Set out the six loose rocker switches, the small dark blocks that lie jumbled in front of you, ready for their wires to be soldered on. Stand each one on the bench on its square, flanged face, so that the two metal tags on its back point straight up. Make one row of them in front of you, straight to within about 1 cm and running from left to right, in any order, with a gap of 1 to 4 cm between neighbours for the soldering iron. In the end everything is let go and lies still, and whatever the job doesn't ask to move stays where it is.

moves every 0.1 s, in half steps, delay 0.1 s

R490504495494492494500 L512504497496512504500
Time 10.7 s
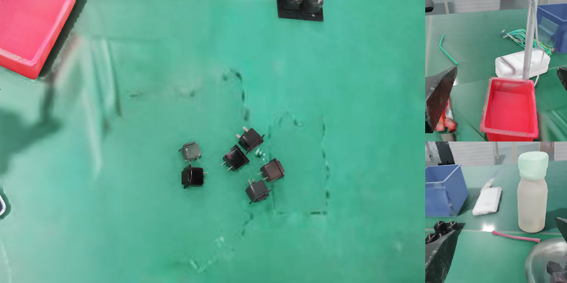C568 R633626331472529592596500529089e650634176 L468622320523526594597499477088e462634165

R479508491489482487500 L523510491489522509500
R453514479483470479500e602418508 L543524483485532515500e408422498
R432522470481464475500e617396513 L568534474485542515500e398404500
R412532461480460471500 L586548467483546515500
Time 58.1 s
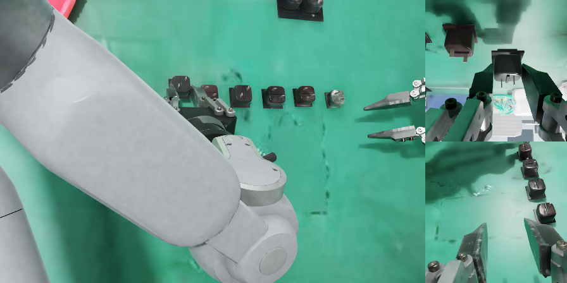C568 R591653304424565495493499600036e694570237 L532666319496571570400502493025e468557293

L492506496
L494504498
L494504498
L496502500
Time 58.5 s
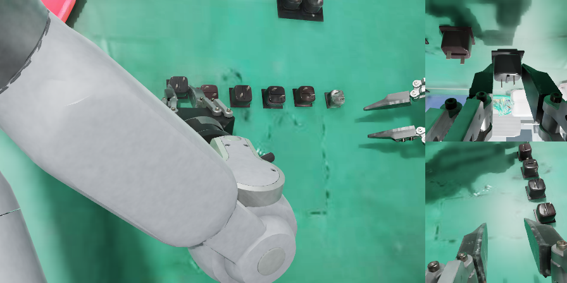C568 R591653304424565495493499600036e694570238 L531667319496571570400501493025e468558293

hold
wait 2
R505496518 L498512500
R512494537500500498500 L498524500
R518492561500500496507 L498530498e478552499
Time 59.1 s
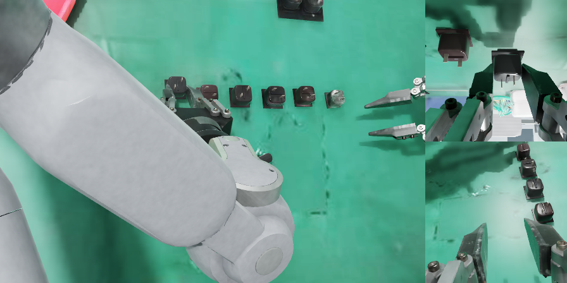C568 R592653306424565495493500600036e693569239 L531668319496571570400500494025e468559293

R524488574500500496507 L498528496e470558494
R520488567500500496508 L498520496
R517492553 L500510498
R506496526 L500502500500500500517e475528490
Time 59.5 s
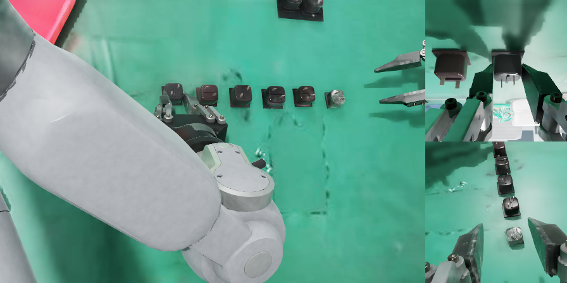C568 R596651318426567495493500600044e691567247 L531672319495571570400500494025e465567292

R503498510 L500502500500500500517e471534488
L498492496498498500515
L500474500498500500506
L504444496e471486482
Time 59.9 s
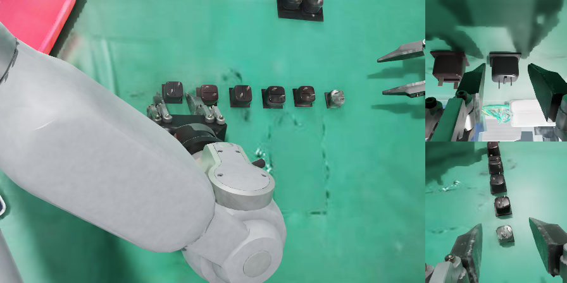C568 R597651320426567495493500600045e690566249 L530671319495572569400499493040e461569291

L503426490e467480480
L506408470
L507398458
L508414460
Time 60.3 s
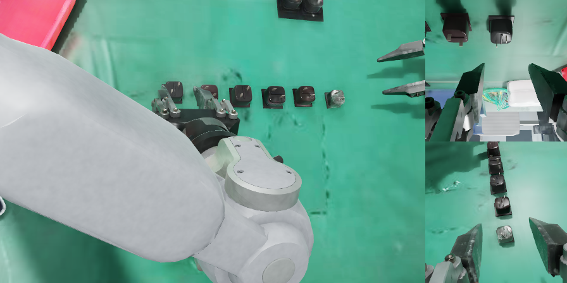C568 R597651320426567495493500600045e690566249 L530657314494572569400499493041e458563288

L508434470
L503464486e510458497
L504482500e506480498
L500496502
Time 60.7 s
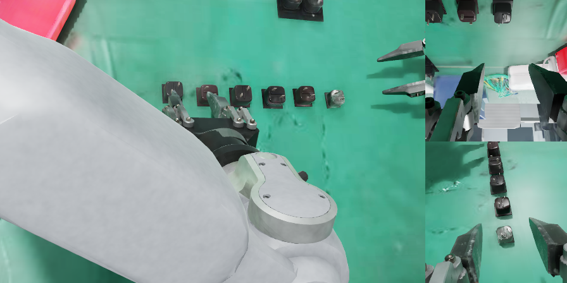C568 R597651320426567495493500600045e690566249 L531647309495572569400500494041e459554287

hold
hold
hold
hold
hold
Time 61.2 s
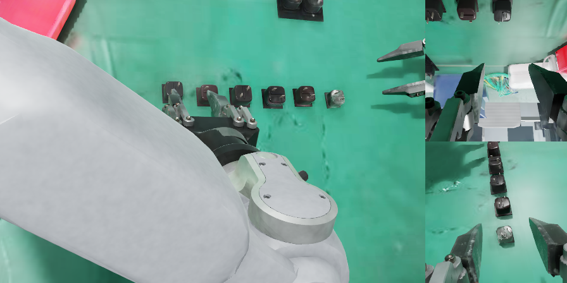C568 R597651320426567495493500600045e690566249 L531646309495572569400500494041e459553287

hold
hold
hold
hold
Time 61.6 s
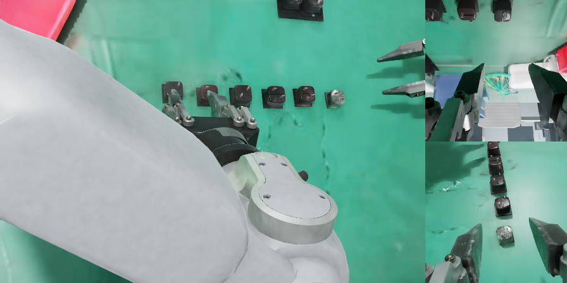C568 R597651320426567495493500600045e690566249 L531646309496572569400500494041e459553287

hold
hold
hold
hold
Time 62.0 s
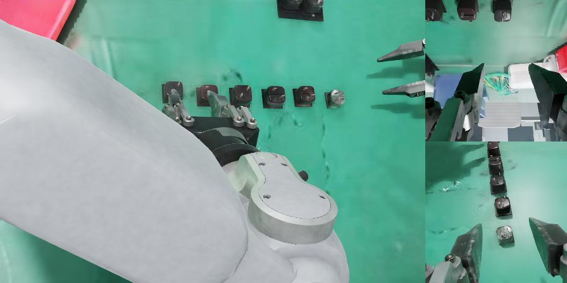C568 R597651320426567495493500600045e690566249 L531646309496572569400500494041e459553287

hold
hold
hold
hold
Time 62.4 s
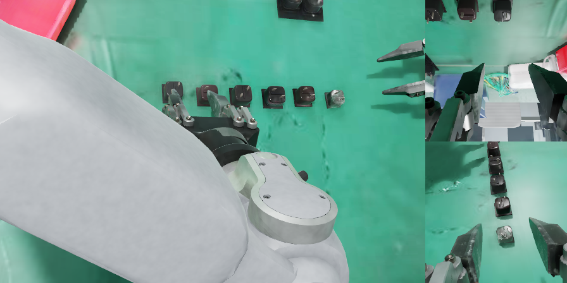C568 R597651320426567495493500600045e690566249 L531646309496572569400500494041e459553287

done
